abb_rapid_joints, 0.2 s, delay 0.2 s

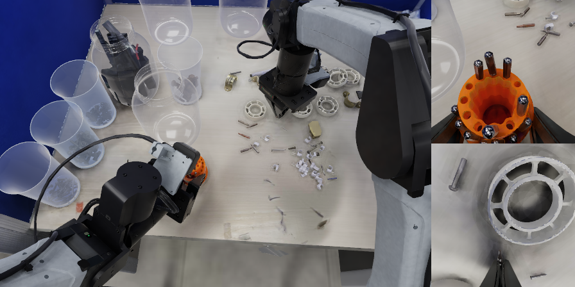R joints 16 131 102 -65 0 66, 404 -111 16, -6 -2 -100, -76 -64 6, 3. L joints -34 67 6 26 -4 -3, 244 77 42, 71 -40 -57, -49 -87 0, 53. Camera 51 4 564, 44 4 -90, 5 -100 -2
T_ROB_R: MoveAbsJ [16.2,130.9,102.1,-64.8,-0.1,66.1], vmax, fine, tool0;
T_ROB_R: g_MoveTo 3.3;
T_ROB_L: MoveAbsJ [-34.3,67.4,6.1,26.4,-4.0,-2.5], vmax, fine, tool0;
T_ROB_L: g_MoveTo 53.2;

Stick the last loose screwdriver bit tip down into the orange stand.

T_ROB_R: MoveAbsJ [16.3,130.2,101.6,-63.0,-0.3,67.9], vmax, fine, tool0;
T_ROB_R: g_MoveTo 0.4;
T_ROB_L: g_MoveTo 42.5;
